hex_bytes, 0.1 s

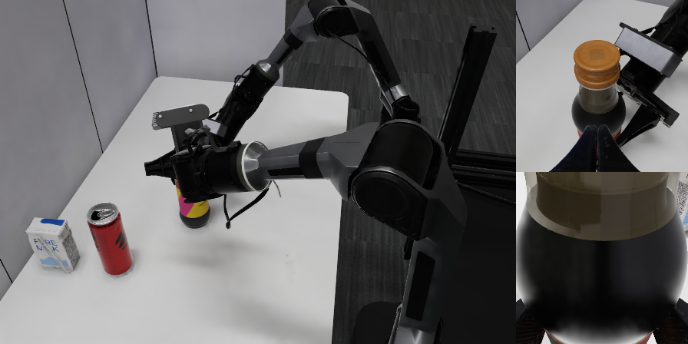R -137 635 713, -47 37 -80, -86 0 51, 61. L -119 510 641, -20 53 82, 97 -1 24, 0. Camera 741, 0 65 76, 100 0 0

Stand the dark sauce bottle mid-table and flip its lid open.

800800800800800800CC6800800800800800800FFF
